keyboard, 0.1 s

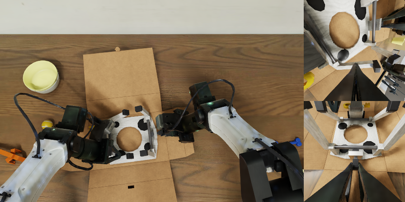R 41 781 196, -71 70 -10, -14 0 99, 12. L -107 753 116, 63 78 -2, 77 -63 -10, 0. Camera 818, 0 93 37, 100 0 0

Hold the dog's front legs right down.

R> x6
